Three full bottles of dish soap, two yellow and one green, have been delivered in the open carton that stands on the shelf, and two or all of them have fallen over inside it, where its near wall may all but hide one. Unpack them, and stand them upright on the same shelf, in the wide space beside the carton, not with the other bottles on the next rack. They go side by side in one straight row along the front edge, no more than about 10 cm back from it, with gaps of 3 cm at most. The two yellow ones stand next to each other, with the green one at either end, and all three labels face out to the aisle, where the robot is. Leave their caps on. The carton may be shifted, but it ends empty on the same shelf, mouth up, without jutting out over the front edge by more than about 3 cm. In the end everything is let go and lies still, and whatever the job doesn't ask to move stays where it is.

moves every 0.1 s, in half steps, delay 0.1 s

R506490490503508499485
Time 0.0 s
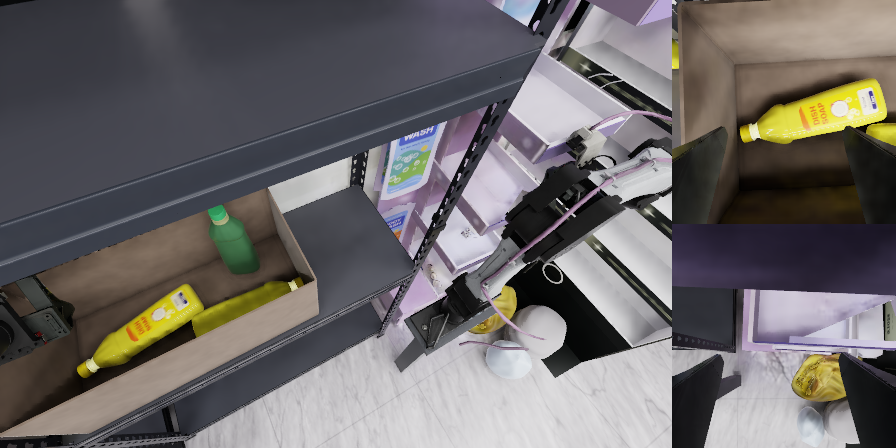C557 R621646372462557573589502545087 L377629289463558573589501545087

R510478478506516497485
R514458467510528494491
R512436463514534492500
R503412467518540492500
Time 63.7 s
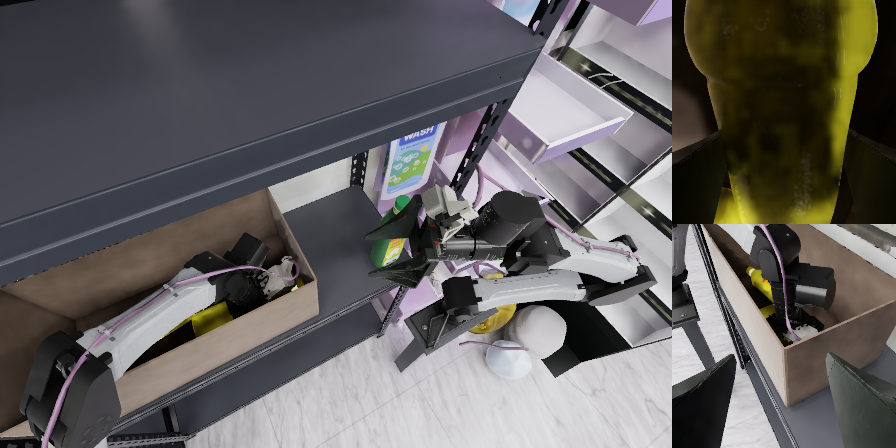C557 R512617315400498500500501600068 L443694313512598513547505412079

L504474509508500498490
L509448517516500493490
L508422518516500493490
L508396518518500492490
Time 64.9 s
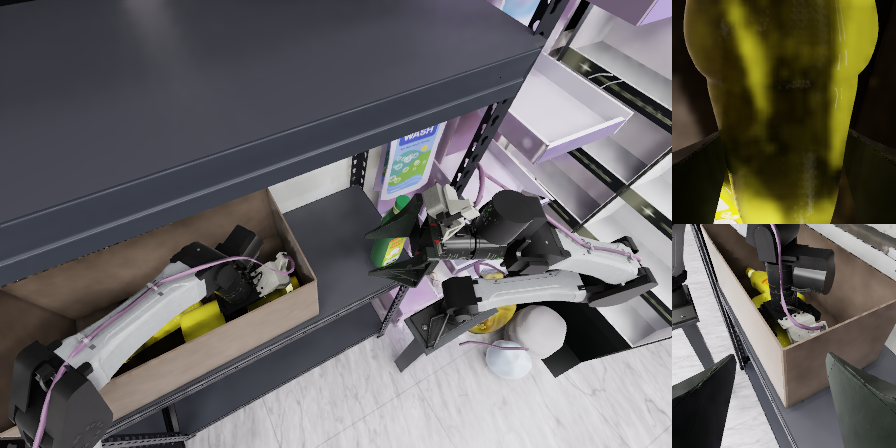C557 R512617316400497500500501600068 L439683310511599508548502412079

L480350539537498479490
L489362533532500479490
L476348530533496477490
L486362529532498479490
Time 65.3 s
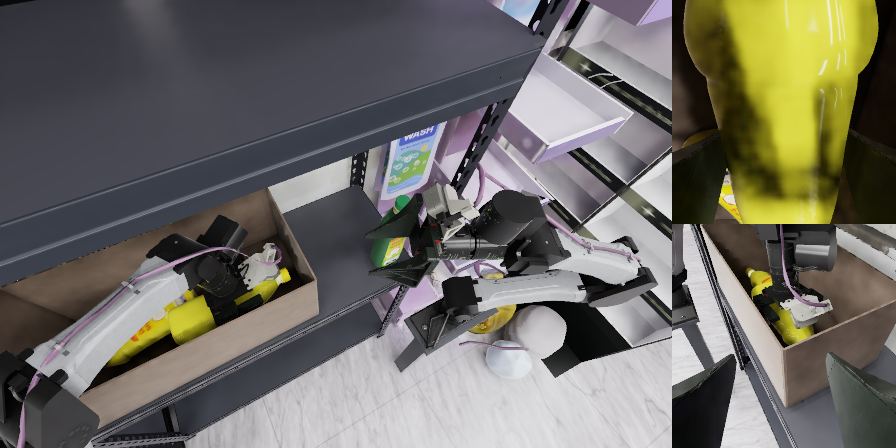C557 R512617316400497500500501600068 L435677312513598511549503413079

L479350525533498477490
L483334522536496468490
L488346521536498468490
L491332520540496461490
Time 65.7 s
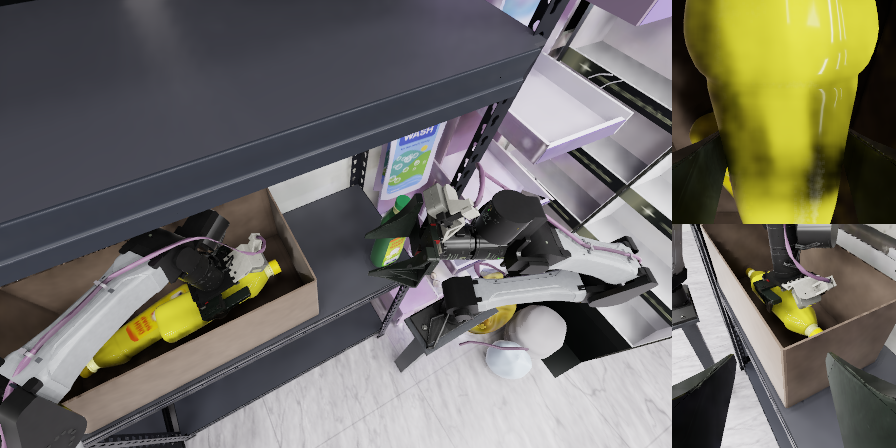C557 R512617316400497500500501600068 L432670312518598513552502415079

L503354515535500467490
L505358512532500468490
L515346511535500458490
L515356511535500462490
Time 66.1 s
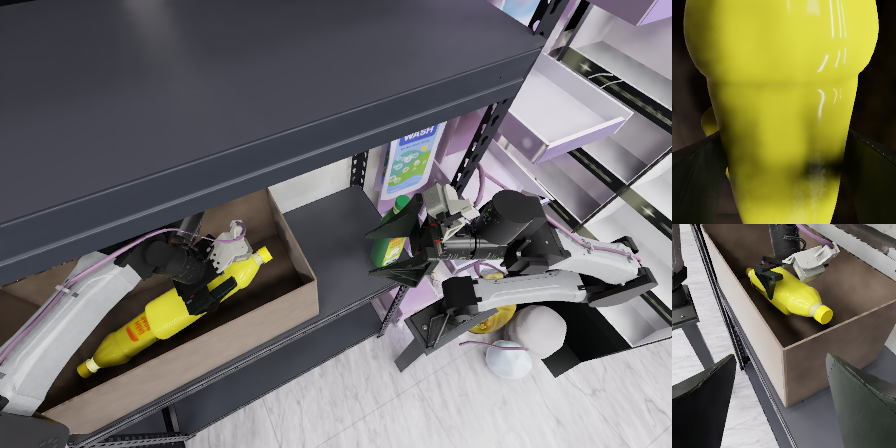C557 R512617316400497500500501600068 L430663313528595517555499416079

L522334510540498454490
L521346507538500462490
L519360506535500467490
L527348508535500458490
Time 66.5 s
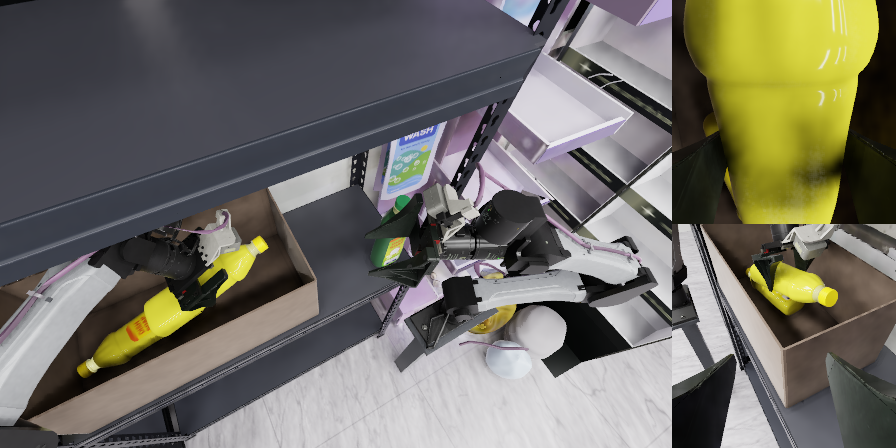C557 R512617316400497500500501600068 L431656314538590521555497417079

L524358507533500461490
L533336507536498452490
L530348503535500458490
L525356500534500464490
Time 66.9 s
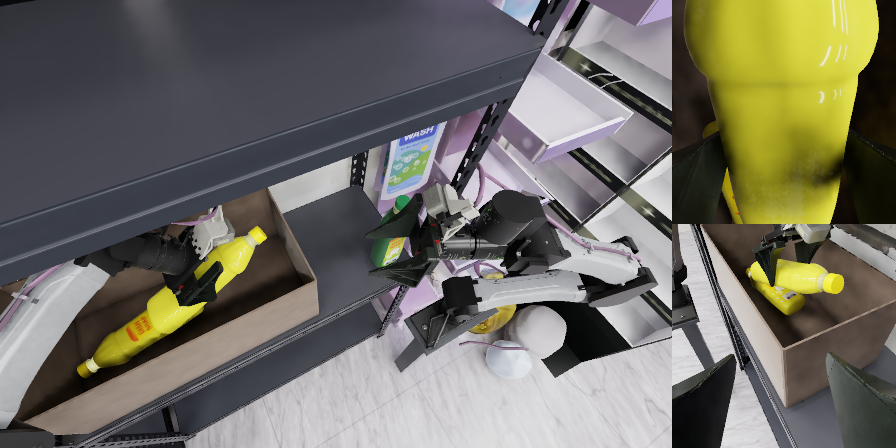C557 R512617316400497500500501600068 L434651315547585524557492418079

L519366495533502470490
L528346500536502461490
L525348500536502461490
L522350498536502465490
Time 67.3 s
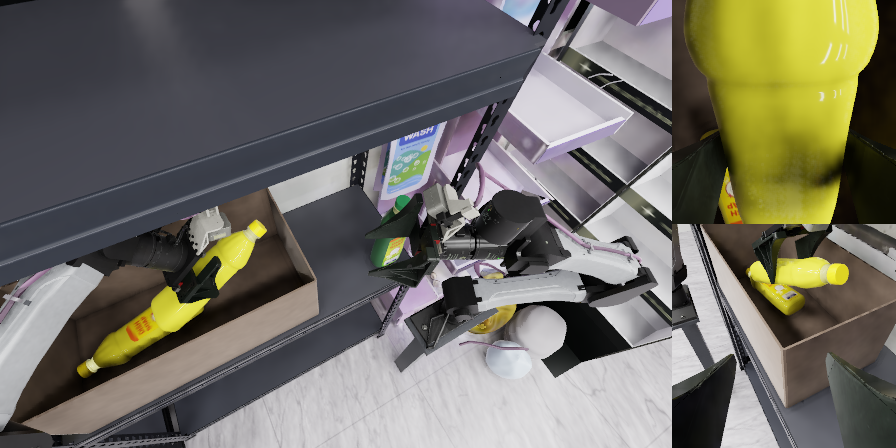C557 R512617316400497500500501600068 L435649316551582525557489418079

L529334493536502456490
L527342492536502461490
L524348490534504464490
L518358485533504470490
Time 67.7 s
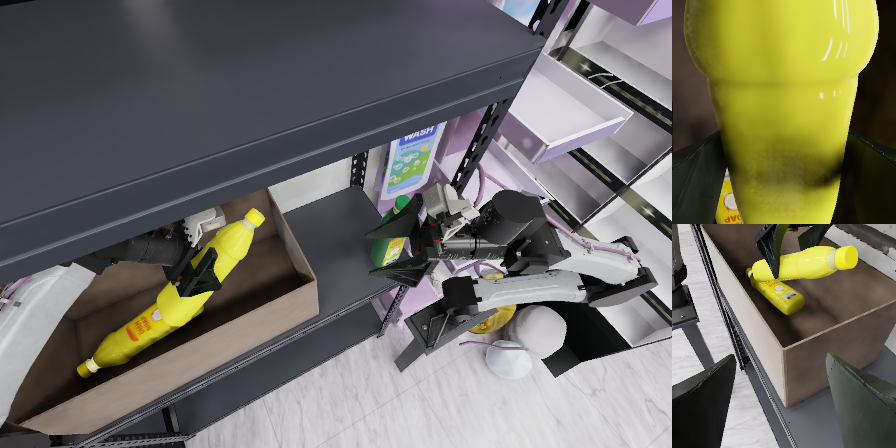C557 R512617316400497500500501600068 L437645318557577528557487419079

L515362486532504472490
L526340487534504460490
L525340489536504461490
L522344485536506465490
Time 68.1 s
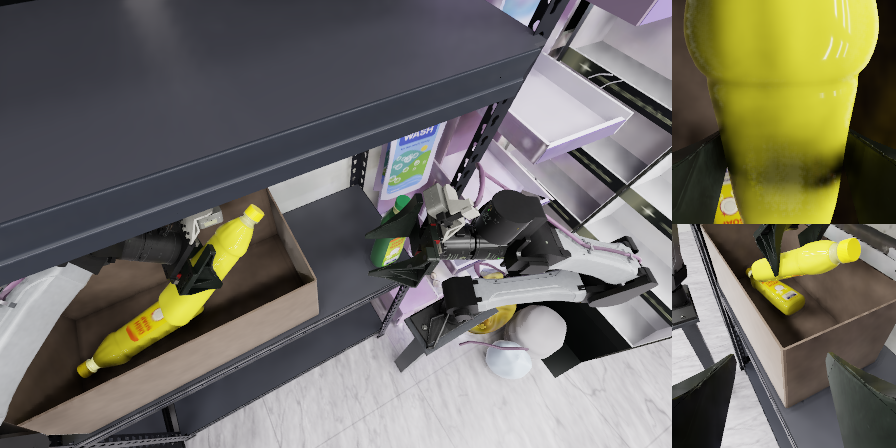C557 R512617316400497500500501600068 L439643318560574529557484420079

L517354478533506470490
L527332481535506458490
L524334481534506460490
L521338480534508464490
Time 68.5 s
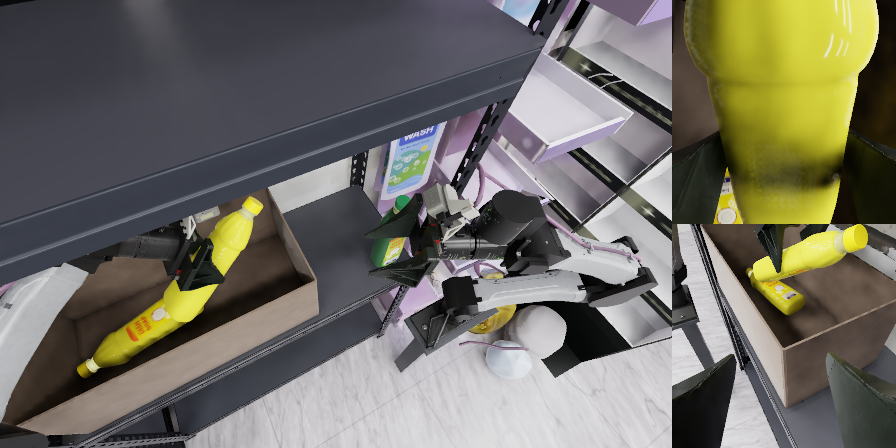C557 R512617316400497500500501600068 L440640319565570530557482420079

L516350472533508470490
L514360471533508475490
L513364473533508475490
L524334474534508460490
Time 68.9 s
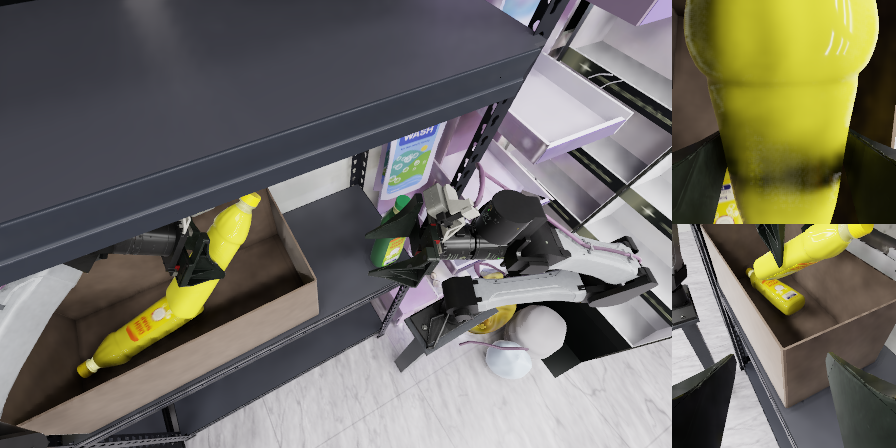C557 R512617316400497500500501600068 L441637320567567531556480420079

L524336474534508460490
L521340471532510463490
L514352462530510471490
L512356466533510475490
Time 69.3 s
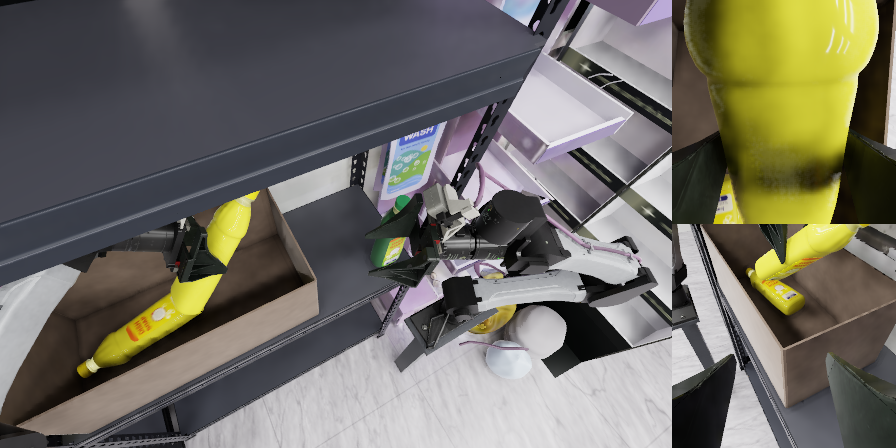C557 R512617316400497500500501600068 L443634321572562532556477420079

L511360467532508476490
L510360466532508476490
L510360466532508476490
L522334469535510462490
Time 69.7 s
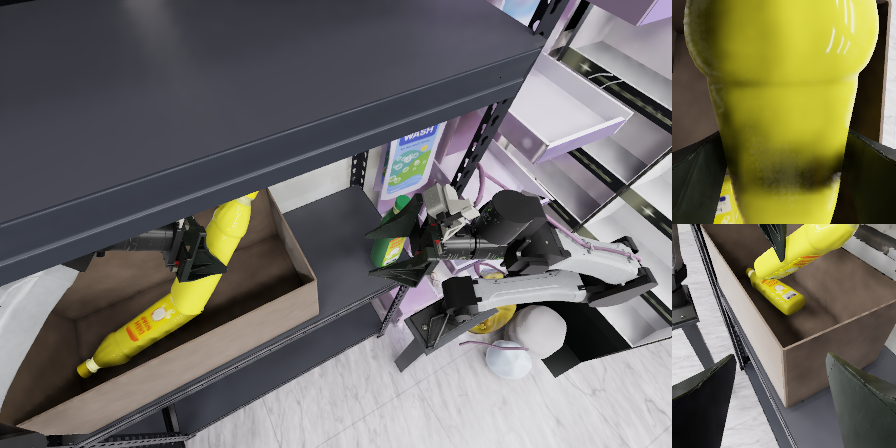C557 R512617316400497500500501600068 L443634321572562532556477420079

L521334471535510462490
L519338467534510464490
L512352458530510471490
L511356460533510475490
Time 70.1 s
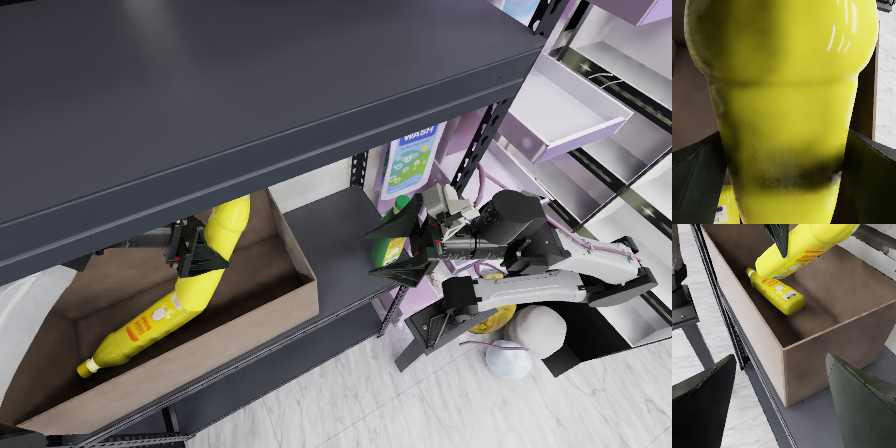C557 R512617316400497500500501600068 L445631322575558533555475420079

L510356462534510476490
L508356461534510476490
L508358461534510476490
L508358461533512477490
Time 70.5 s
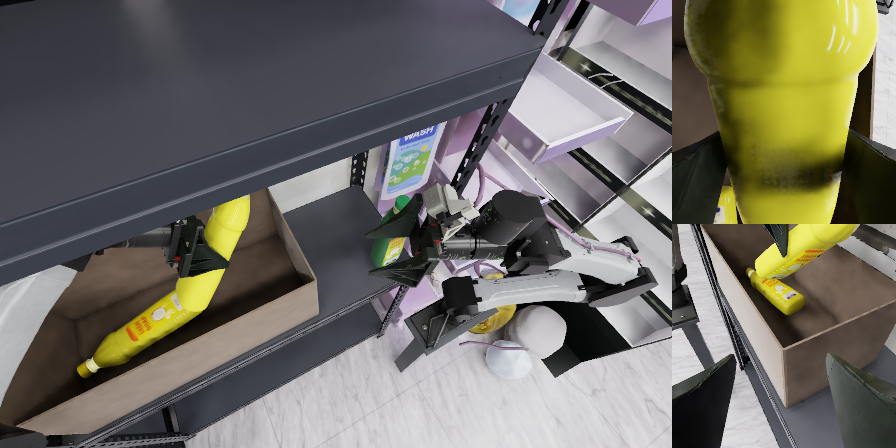C557 R512617316400497500500501600068 L445631322575557533555474421079

L508358461533512477490
L508358461533512477490
L508362465536510477490
L509360464534510476490
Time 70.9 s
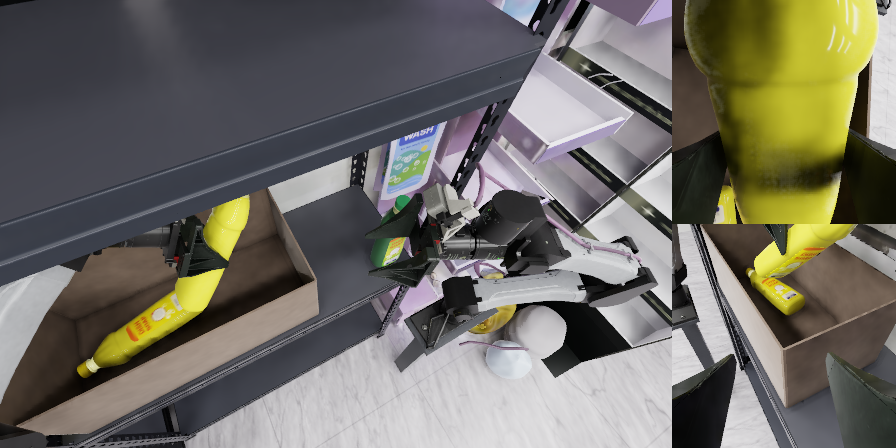C557 R512617316400497500500501600068 L445630322575557533555474421079

L522334462534512464490
L520336456532512463490
L518340455531514465490
L510350450529512473490
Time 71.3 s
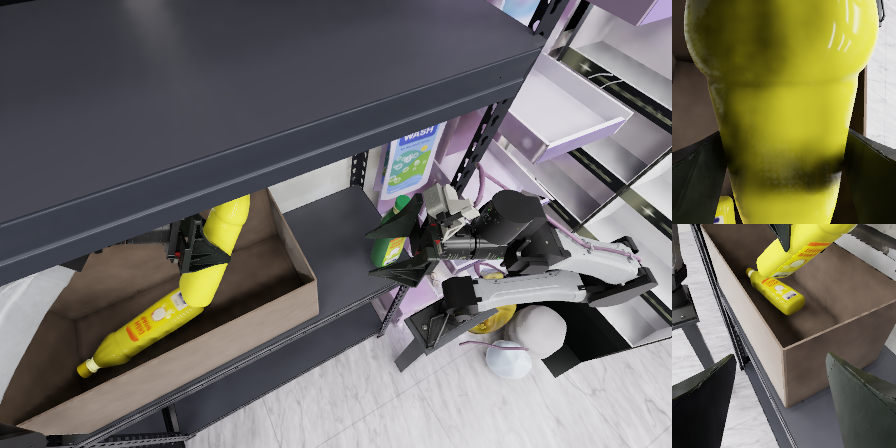C557 R512617316400497500500501600068 L447627323578552534553472420079

L507356451530512475490
L505356455533512477490
L507358456533512477490
L506358457533512477490
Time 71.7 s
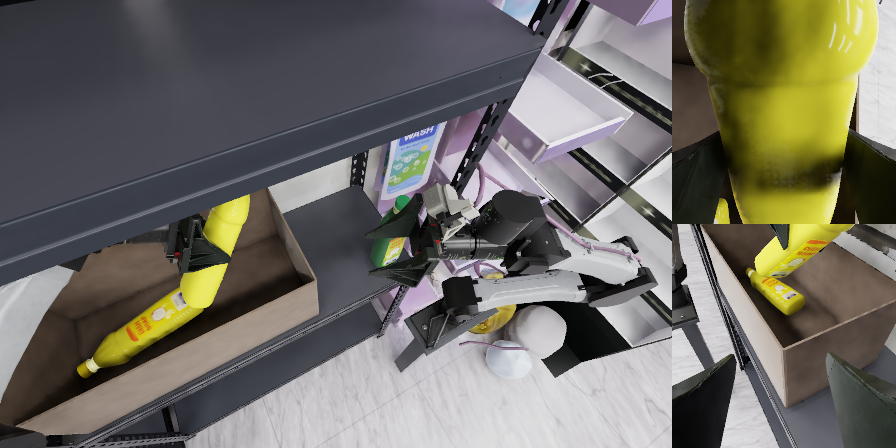C557 R512617316400497500500501600068 L447627322579552534553471420079

L506358457533512477490
L507360456533512477490
L506362457533512477490
L504362456533512477490
L504364456533512477490
L504364456533512477490
L500500500500500500490
hold
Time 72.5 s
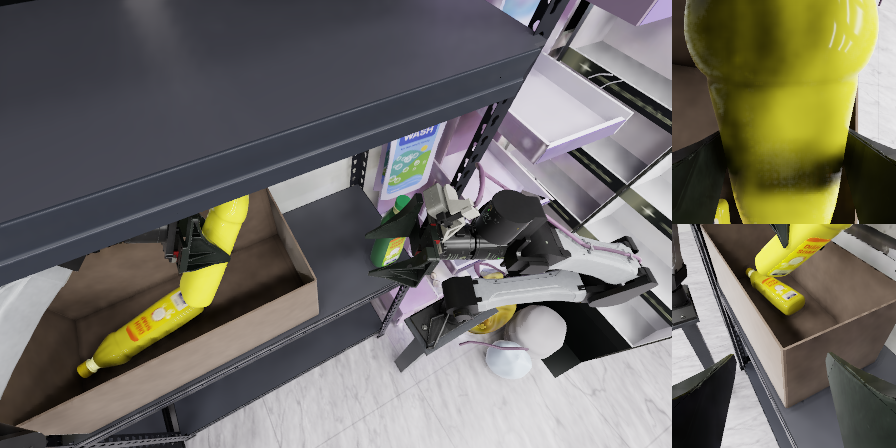C557 R512617316400497500500501600068 L447626323579552534553471420079

L500494500
L503466495508504493490
L508434486516506488490
L511420481519508483490
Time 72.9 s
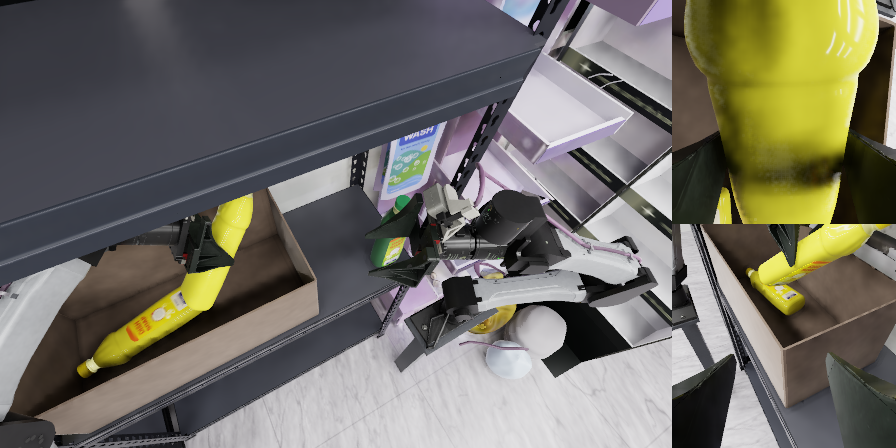C557 R512617316400497500500501600068 L445636325573559533559469425079

L511418481519510483490
L512418479519510483490
L513416482519510483490
L514416480519510483490
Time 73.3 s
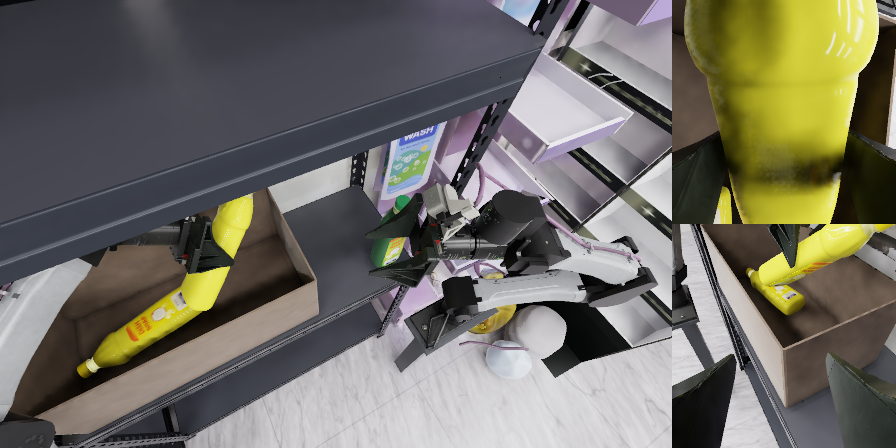C557 R512617316400497500500501600068 L445636325573560533559469425079

L513414482520508481490
L513408482522506480490
L514400483524504477490
L514386478526498474490
L513366473528494470490
L512344463533490466490
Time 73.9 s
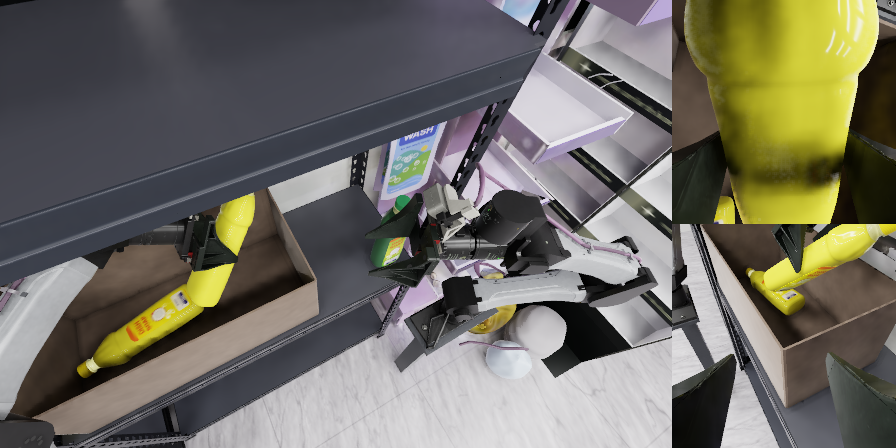C557 R512617316400497500500501600068 L445638328573557536560469426079

L512322454538488462490
L513310445538488457490
L513310436537488454490
L511314431536488452490
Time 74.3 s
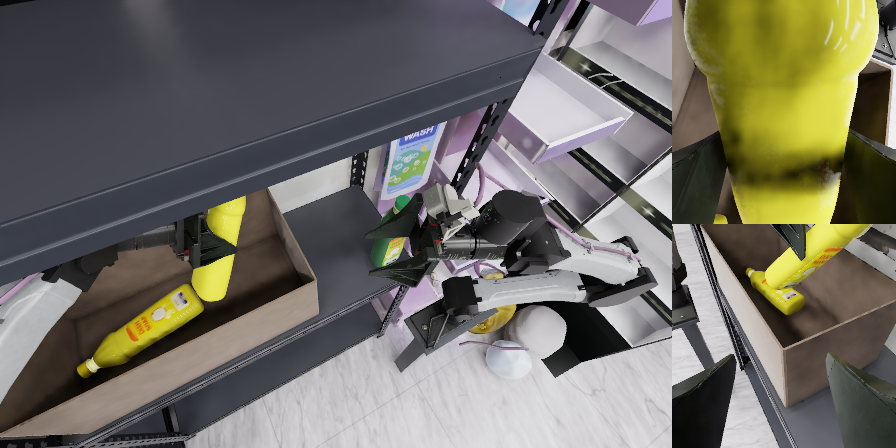C557 R512617316400497500500501600068 L446629329574544550565470430079

L509318423535490451490
L506318416534492448490
L504318408535492446490
L499318401535494446490
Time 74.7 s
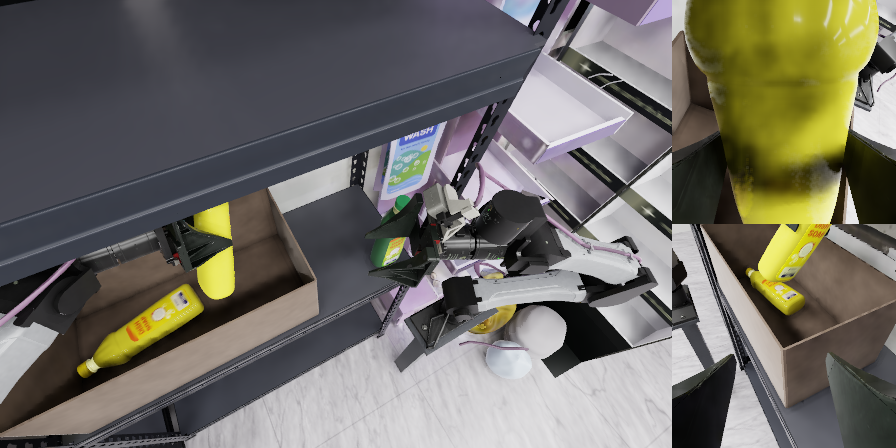C557 R512617316400497500500501600068 L448616324576519563565465432079

L495322391533498445490
L491328389534500448490
L487340389533502450490
L486350391531502453490
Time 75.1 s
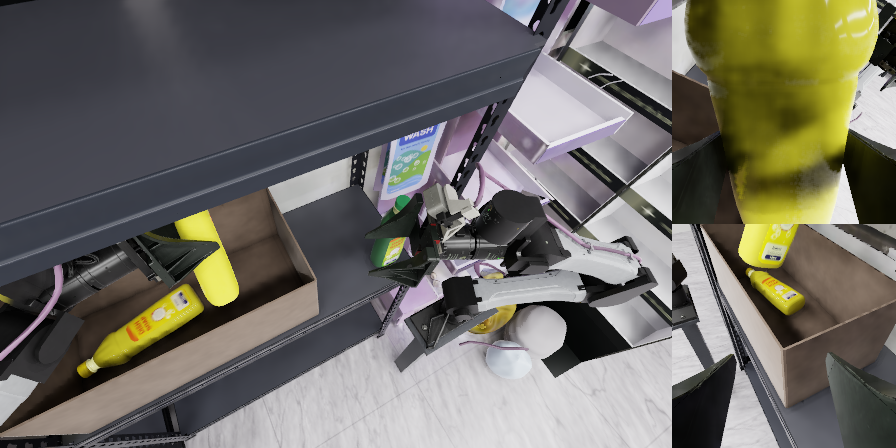C557 R512617316400497500500501600068 L448604314576496565558458430079

L483362396529504457490
L482370405528502463490
L481380416528502467490
L483388428526500474490
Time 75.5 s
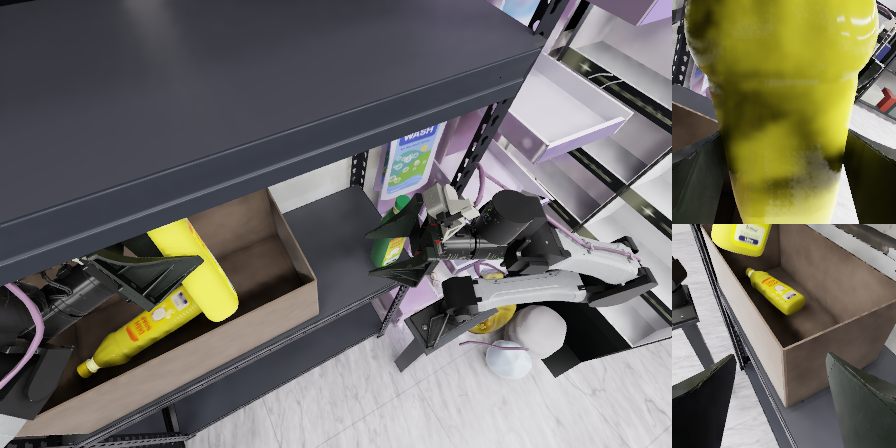C557 R512617316400497500500501600068 L448597305576482563550454427079

L483396440523498479490
L483400449523496483490
L483400453524496486490
L483398453526496487490
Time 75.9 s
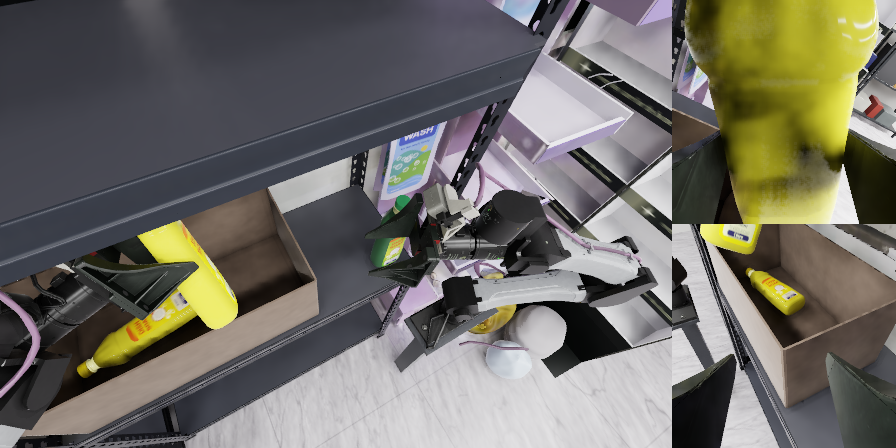C557 R512617316400497500500501600068 L448597304576480562547451427079

L483398453527496488490
L483398453527494488490
L483398453527494488490
L483398453527494488490
L483396453528496486490
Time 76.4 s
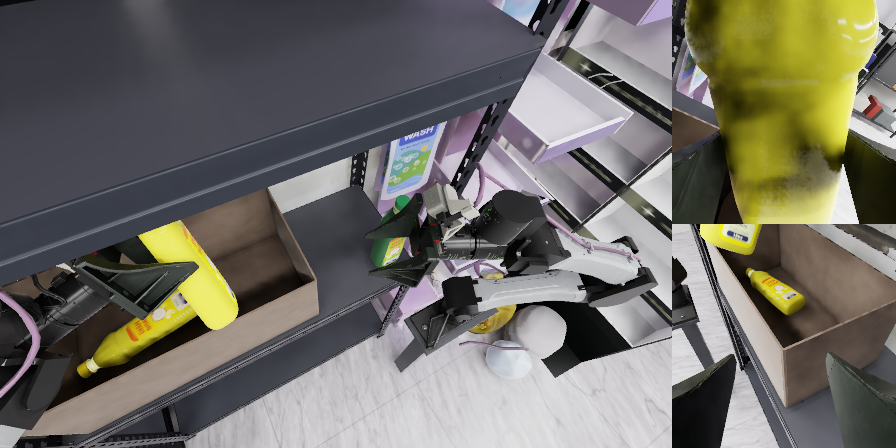C557 R512617316400497500500501600068 L448597304576481562547450427079

L483396453528496486490
L483404456527496488490
L485414462524496490490
L486418464522496489490
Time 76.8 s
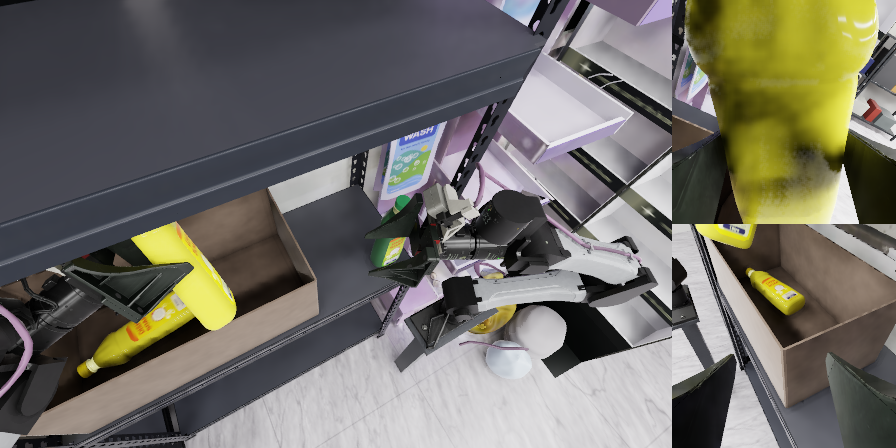C557 R512617316400497500500501600068 L448594302575478562547452426079

L486418464522496489490
L486418464522496489490
L506442464518500492490
L526464466516502493490
L527474469513504493490
L532502472508504498490
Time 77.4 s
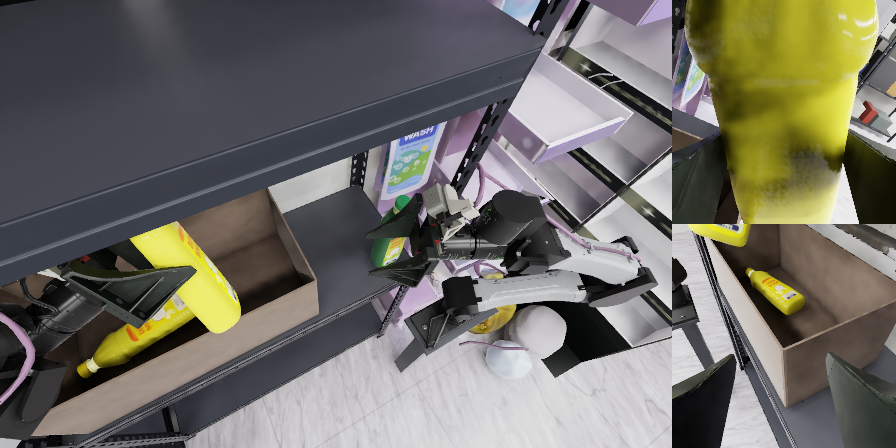C557 R512617316400497500500501600068 L452593299577474558543453423079

L535520474507502499490
L538520473507502499490
L540518465512504500490
L539514463516502500490
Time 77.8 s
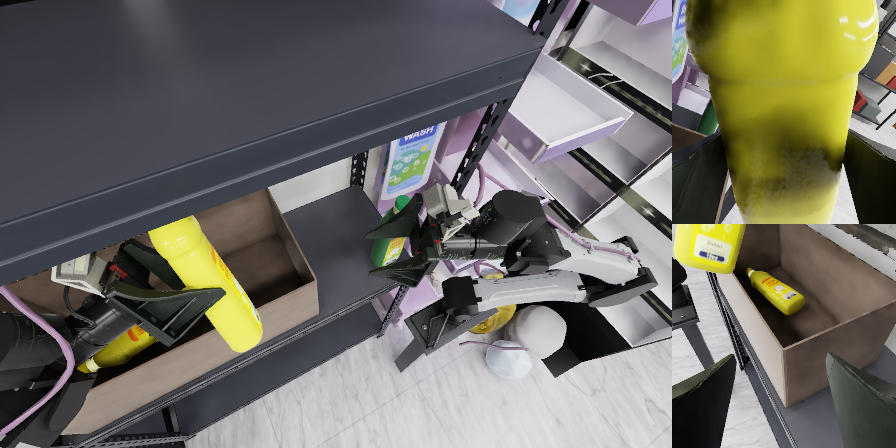C557 R512617316400497500500501600068 L459601296580477556540451422079

L538512464517502503490
R495492493500496496500 L538514457521502503490
R488484484501494489500 L537510454529502502490
R486478480502492488500 L535508453530502503490
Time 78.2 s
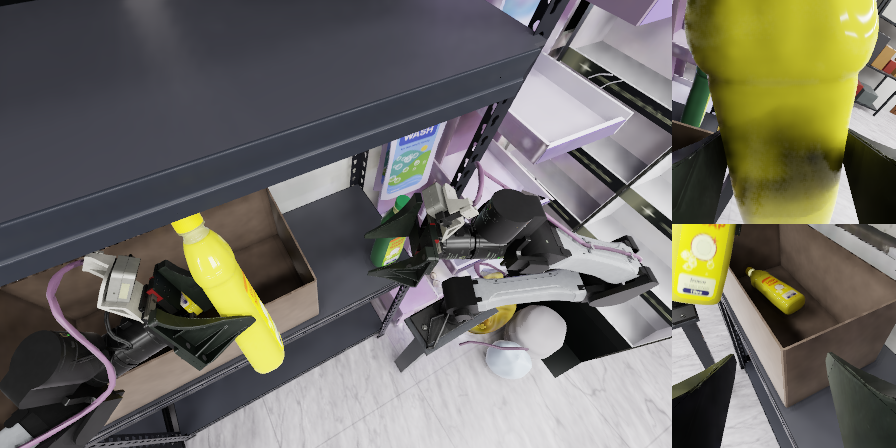C557 R511616315400500499499501600068 L470610288584478549537457418079

R479472472504488484500 L533510450534502505490
R475464467506488481500 L530510446539502504490
R476466468507488483500 L524502454537500503490
R475466467507488483500 L524514465534500505490
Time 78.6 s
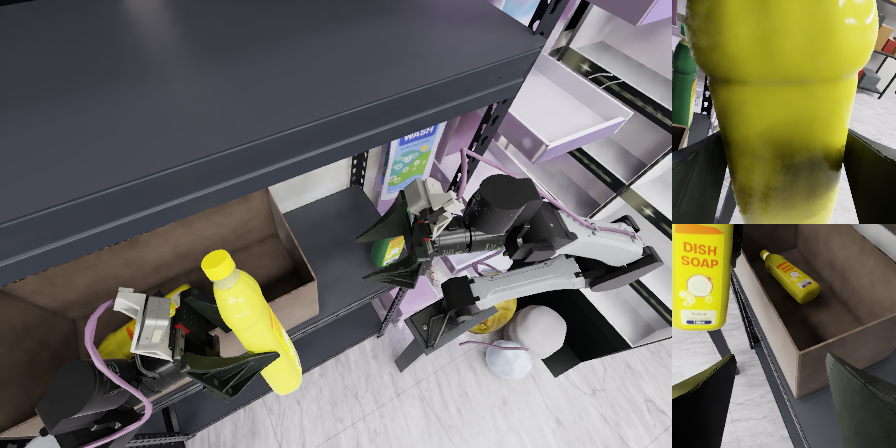C557 R506611309401512491491500600068 L477617279588476541533469411079

R477466467507488483500 L524526477533498507490
R473460462507488483500 L528540483531498510490
R470462456509486480500 L529562493528500516490
R467460449510486478500 L525572500527500517490
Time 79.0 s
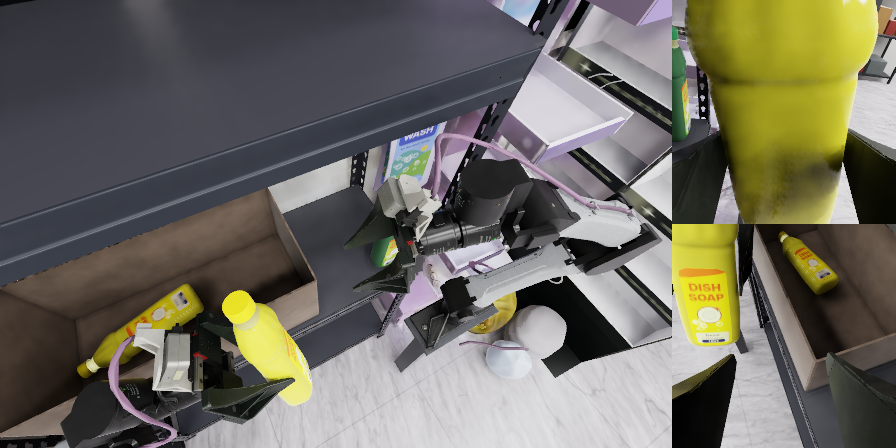C557 R502607304404524485484499599068 L481623275590475537532481407079

R474466460508490486500 L517550503525500512490
R472468457508488486500 L512544502524502511490
R472468452508486482500 L511540504526504510490
R467460440507484483500 L509542505524504511490
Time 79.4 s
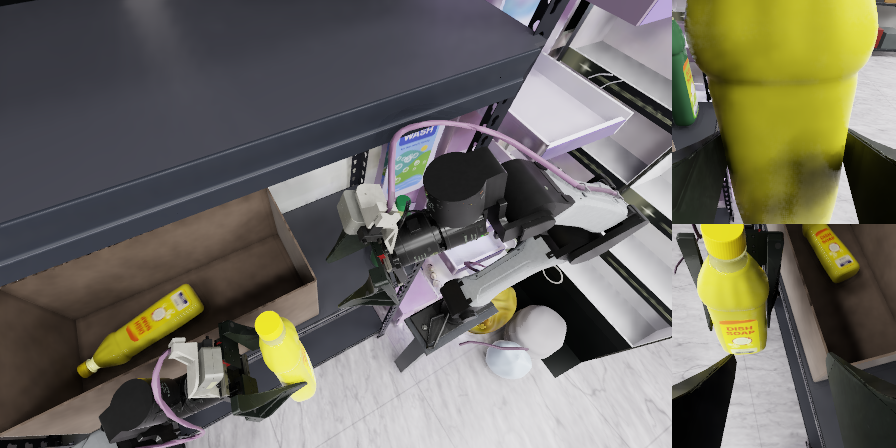C557 R496603296410539479476498597068 L484636276591480535534490406079

R467472440508486486500 L506544506521504512490
R475486454507488488500 L503530504518504508490
R483490465504492493500 L502510501516506504490
R486488472502494497500 L499496497513506501490
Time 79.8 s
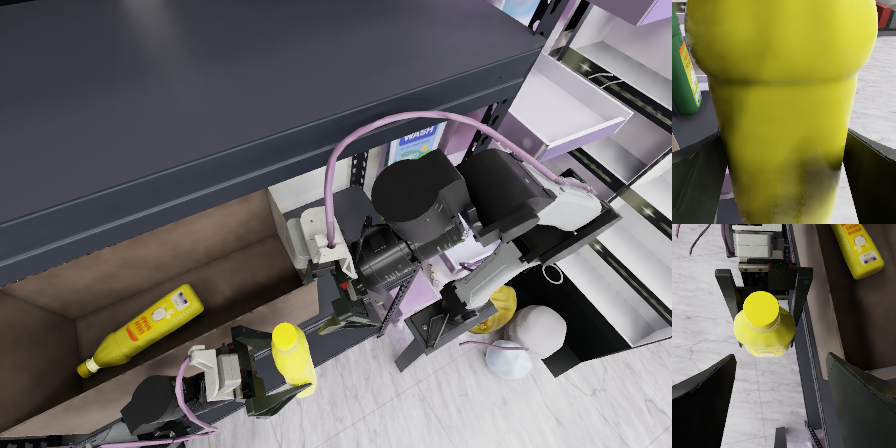C557 R488600286418550474468498595068 L485646277593485533533497406079

R491494472502494497500 L498490499512504500490
R491500475502494497500 L498490499510504499490
R496500479502496497500 L497492501509504500490
R496500482502496497500 L497494501509502500490
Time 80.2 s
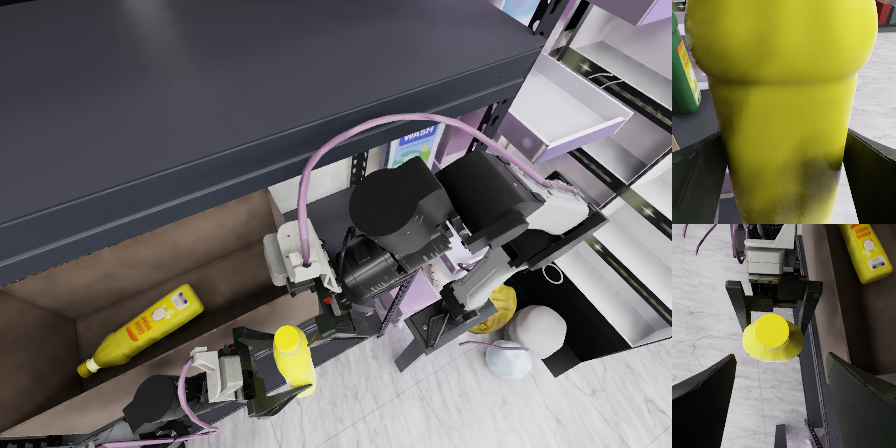C557 R485600282420553472465498594068 L485646277593486533533498406079

R498500483 L497496501509502500490
R497500485502496497500 L497496501507502499490
R498500483 L498496499507504499490
R499498486 L498494499507504499490
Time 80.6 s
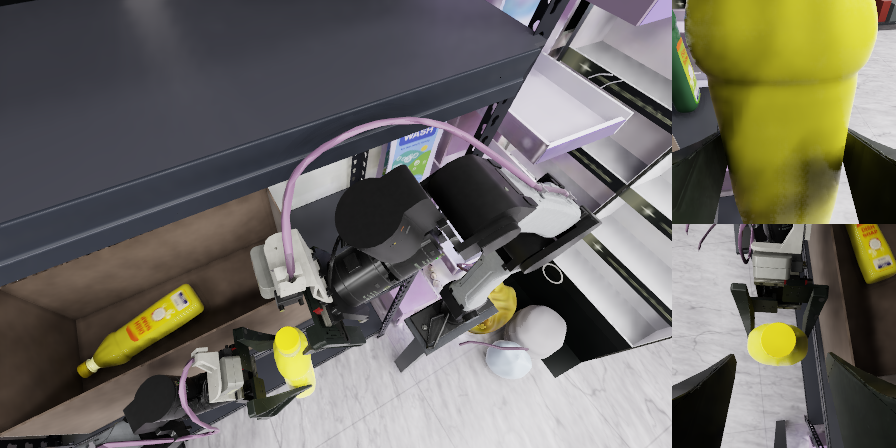C557 R483601280421555471464497593068 L485647277594487533533498406079

R503498490 L498490499507504499490
R506496497 L497488501508502498490
R506496497 L497486501508502498490
R508496498 L497486501508502498490
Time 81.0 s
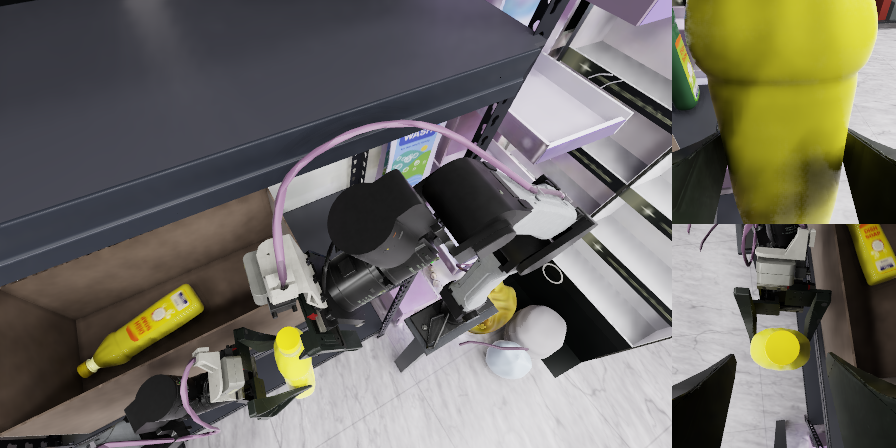C557 R483601279422555471463497593068 L485648277594487533533498406079

R508496498 L498486499510504499490
R508496498 L498486499510504499490
R506496497 L498486499510504499490
R506496497 L497486501508502498490
R506496497 L497486501508502498490
R506498497 L497486501508502498490
R505500498 L497486501508504498490
